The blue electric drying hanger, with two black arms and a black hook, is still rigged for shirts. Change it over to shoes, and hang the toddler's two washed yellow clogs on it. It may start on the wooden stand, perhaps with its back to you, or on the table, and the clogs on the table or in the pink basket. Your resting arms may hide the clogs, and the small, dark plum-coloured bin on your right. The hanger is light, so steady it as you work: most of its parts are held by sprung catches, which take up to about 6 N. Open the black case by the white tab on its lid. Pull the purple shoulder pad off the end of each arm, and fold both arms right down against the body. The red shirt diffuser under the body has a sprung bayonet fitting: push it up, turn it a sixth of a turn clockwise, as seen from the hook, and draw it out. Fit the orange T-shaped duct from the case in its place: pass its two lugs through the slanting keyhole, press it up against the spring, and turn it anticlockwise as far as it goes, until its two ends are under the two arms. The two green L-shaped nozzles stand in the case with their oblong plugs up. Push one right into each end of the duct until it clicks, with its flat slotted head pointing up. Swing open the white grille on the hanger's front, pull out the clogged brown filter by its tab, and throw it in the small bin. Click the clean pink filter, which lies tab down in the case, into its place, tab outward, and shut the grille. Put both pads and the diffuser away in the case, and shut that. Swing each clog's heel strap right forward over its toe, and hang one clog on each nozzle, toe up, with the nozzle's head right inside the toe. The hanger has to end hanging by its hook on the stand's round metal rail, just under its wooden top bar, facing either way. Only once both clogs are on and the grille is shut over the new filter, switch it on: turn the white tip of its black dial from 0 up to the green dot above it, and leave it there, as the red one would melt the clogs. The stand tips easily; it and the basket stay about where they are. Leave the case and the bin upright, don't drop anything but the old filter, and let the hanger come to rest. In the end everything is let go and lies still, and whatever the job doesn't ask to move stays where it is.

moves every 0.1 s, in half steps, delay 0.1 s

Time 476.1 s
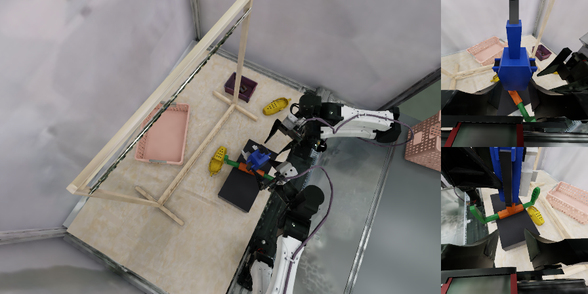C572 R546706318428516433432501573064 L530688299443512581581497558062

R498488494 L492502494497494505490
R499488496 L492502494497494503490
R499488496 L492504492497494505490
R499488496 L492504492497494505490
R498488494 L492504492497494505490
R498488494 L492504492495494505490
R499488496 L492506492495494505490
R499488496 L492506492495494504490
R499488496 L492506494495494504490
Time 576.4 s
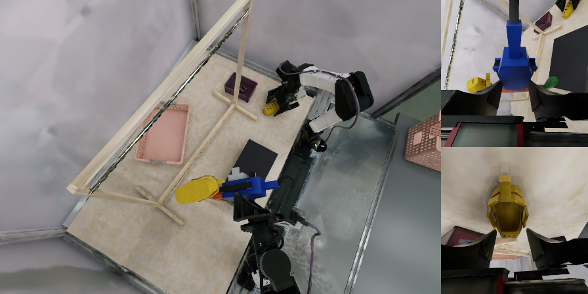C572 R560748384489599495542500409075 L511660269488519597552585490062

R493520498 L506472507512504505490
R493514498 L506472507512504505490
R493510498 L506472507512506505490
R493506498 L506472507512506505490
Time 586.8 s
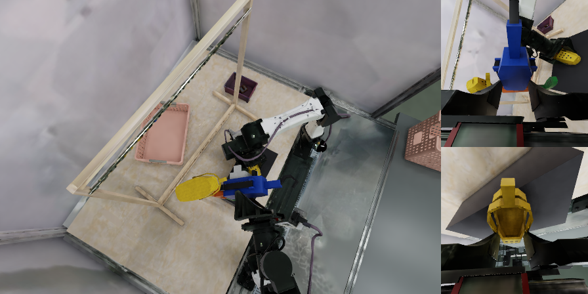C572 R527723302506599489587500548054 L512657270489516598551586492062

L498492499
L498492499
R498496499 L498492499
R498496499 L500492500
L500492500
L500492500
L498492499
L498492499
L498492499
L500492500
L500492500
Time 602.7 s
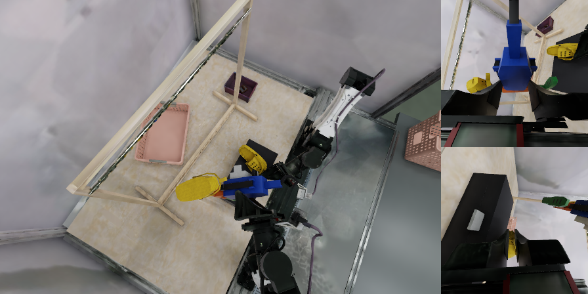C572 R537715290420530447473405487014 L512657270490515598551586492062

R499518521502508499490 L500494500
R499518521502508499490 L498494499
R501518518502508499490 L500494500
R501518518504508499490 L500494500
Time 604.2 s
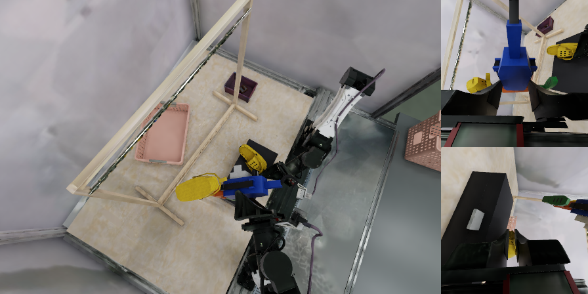C572 R536715291420530448473405487014 L512657270490515598550586492062

R495448514484512488490 L529486517513514511490
R502418508473510485490 L541484522518520514490
R507402502465510485490 L546488525519522516490
R533410499454502482490 L553490529519526518490
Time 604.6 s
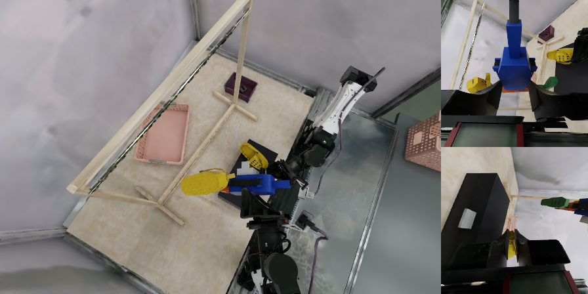C572 R536705290420528447469405496014 L518653272499506600545589495062

R556424493447494479490 L558488530522530519490
R589442484437484476490 L555486533522528519490
R611444472431476475490 L553488533522526519490
R618408462421468478490 L552488529519526518490
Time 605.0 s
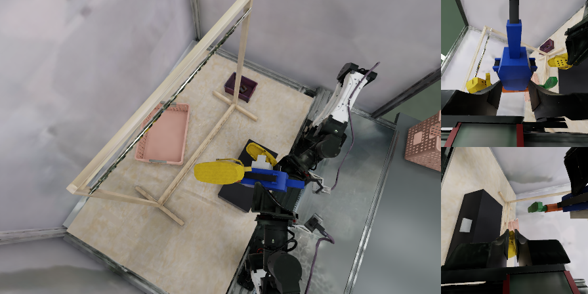C572 R548693288427519435461410518014 L526650276511497599537593499062

R613372457414468482490 L549488526519524516490
R572358453418482487490 L534492520514518513490
R537346446421494492490 L528500517509514510490
R491366459434512499490 L518510514504510507490
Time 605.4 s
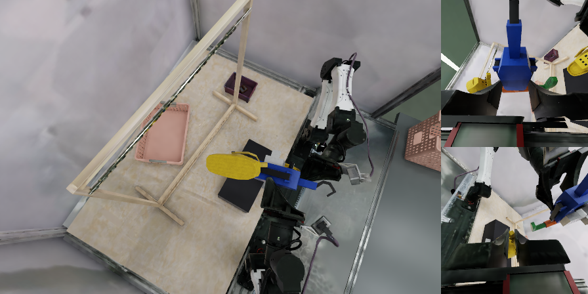C572 R564679280441500419450421536014 L530646277520489597532595504062

R464394468445522503490 L514518513499508504490
R461422488455522504490 L511524511497506503490
R468432503462518504490 L509526510496504501490
R476436517468514505490 L509526510496504501490
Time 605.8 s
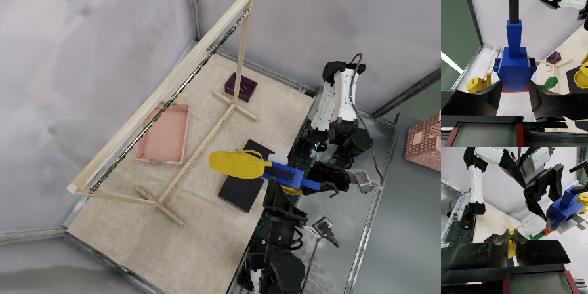C572 R561670271437486424453428552014 L532645278522486597530595506062

R484446517474510503490 L507526511494504502490
R490458515480508501490 L505528511494504502490
R491466513484506502490 L505526511494502502490
R492474510488506501490 L504520507
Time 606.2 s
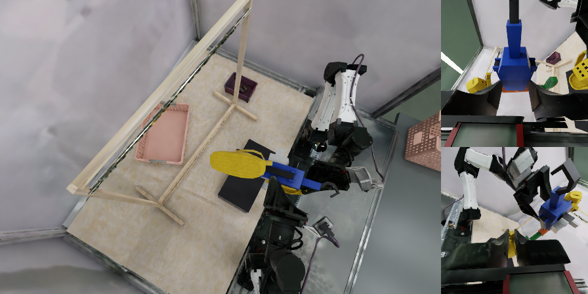C572 R560667272436481426455431557014 L532645278523487596530595506062

R496480509490504501490 L502518506496500499490
R496482507492504500490 L499518504
R494482510492504500490 L499518504
R494482510492504500490 L502520506
R494482510492504500490 L502520508
R494482508492504500490 L502520508
R496482507492504500490 L500520508
R496482507492504500490 L500520508
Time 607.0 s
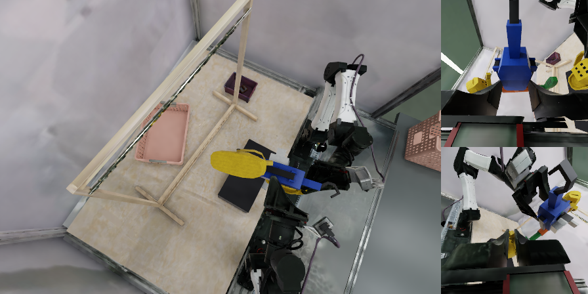C572 R560666272436481426455432557014 L532645278523487596530595506062

R494482510492504500490 L500520506
R496482507492504500490 L500520506
R496482507492502500490 L500520506
R496482507492502500490 L500520508
R496482507492502500490 L498520509
R496482507492502500490 L500520508
R494474508488502501490 L500520506
R494464508485502500490 L500520506
R489458505487500499490 L498520507
R486456504490498501490 L498520509
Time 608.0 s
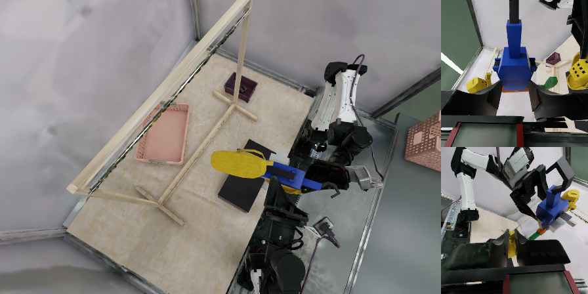C572 R559664273434479428456433560014 L532645278523487596530595506062

R484458500492498500490 L498520509
R486470495496494499490 L500520508
R491482490499492498490 L500518506
R495490489499492498490 L500518506
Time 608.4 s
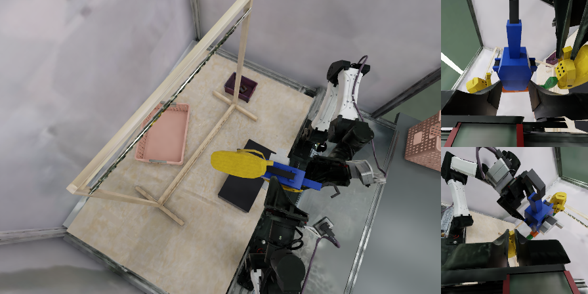C572 R556658274433474430458435564014 L532645278523487596530595506062

R501498489501492498490 L500520506
R505502488501492496490 L500520506
R504504491501494496490 L500518506
R504502493 L498520507
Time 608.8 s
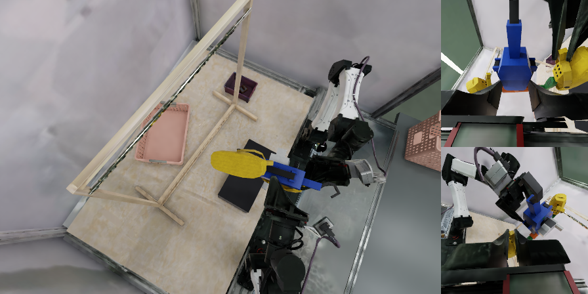C572 R555657274434475429457435563014 L532645278523487596530595506062

R503502495 L498520509
R503504495 L500520506
R503504495 L500520506
R503504497 L498520507
R503504497 L498520509
R503504495 L498520509
R503504495 L500520506
R503504495 L500518506
R503504497 L500518506
R503504495 L498520509
R503504497 L498520507
R501502498 L500520506
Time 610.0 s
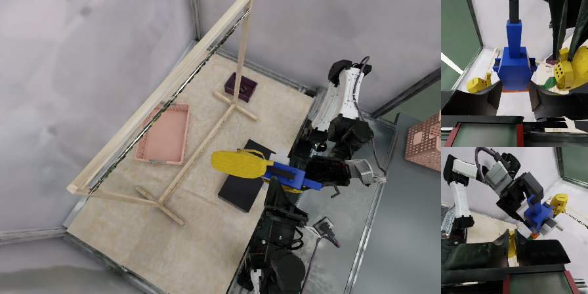C572 R555657273435475429456436563014 L532645278523487596530595506062

R501502498 L500518506
L498520507
L498520509
R499494498502498499490 L500520506
R499486496504498499490 L500520506
R493476498508498498490 L500520506
R487470499510500497490 L498520509
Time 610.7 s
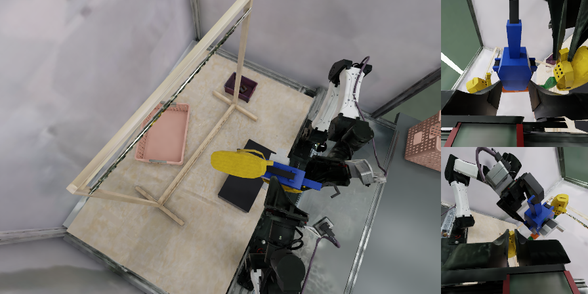C572 R555656273435476428455435562014 L532645278523487596530595506062

R475496507512500497490 L498520509
R464524512512498497490 L498520509
R457534516508498500490 L500522506
R457532516 L500524506494500500490
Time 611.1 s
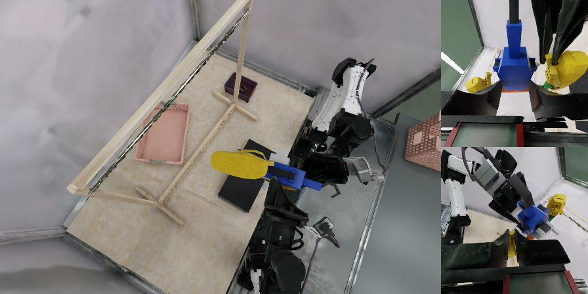C572 R550653275433479428456434561014 L532644278523486596530595507062

R461534511502494501490 L500524506494500500490
R465534508502492499490 L500524508494500500490
R479526499500492500490 L500524508494500500490
R483520498498490501490 L500526508494500500490
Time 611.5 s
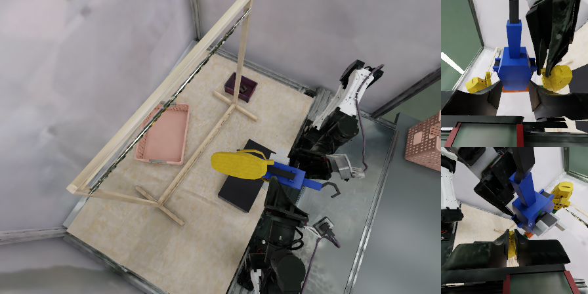C572 R541658280432482429456433559014 L532644278523486596530595507062

R484520496496492501490 L500524508494500500490
R479522499498494501490 L500526508494500500490
R482524501 L500526508494500500490
R487522499 L500524508494500500490
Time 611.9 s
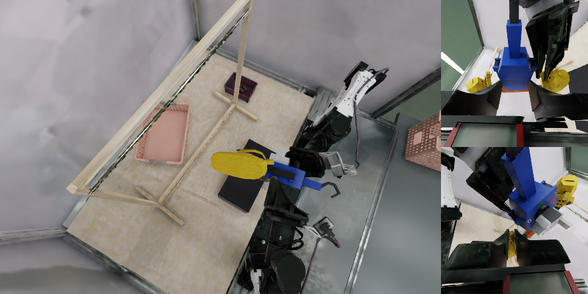C572 R538659280433482428455433559014 L532644278523486596530595507062

R489522499 L500524508494500500490
R493518498 L500524508494500500490
R493516498 L500524508494500500490
R495516497 L500524508494500500490
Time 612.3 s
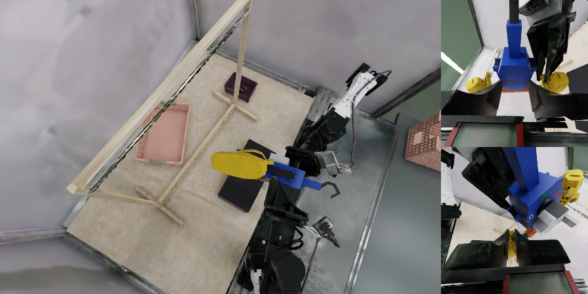C572 R537661281434482427454433558014 L532645278523486596530595507062

R496516499 L500524508494500500490
R496516499 L500522508494500500490
R498512499 L500514506
R498510499 L501506502
